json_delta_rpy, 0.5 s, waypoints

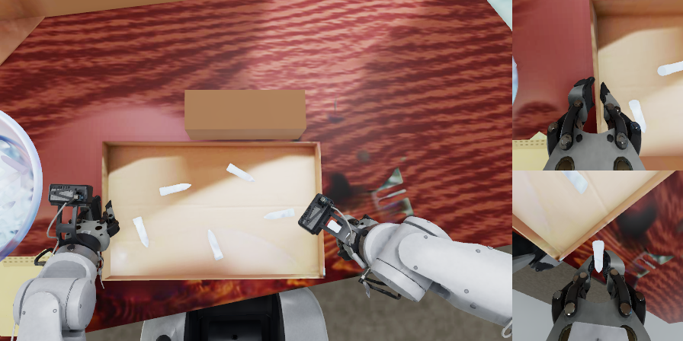R 258 -220 62, 10 14 -99, 81 -59 0, 15. L 318 275 22, 64 -2 -77, -3 -100 0, 9. Camera 294 -3 850, 12 -5 -99, -1 -100 5

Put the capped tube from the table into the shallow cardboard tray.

{"right": {"position": {"x": -21.4, "y": 99.4, "z": -16.5}, "rotation": {"roll": 0.3, "pitch": 0.4, "yaw": -16.4}, "grip": 0.00}, "left": {"position": {"x": 0.2, "y": 0.0, "z": 0.2}, "grip": 0.00}}
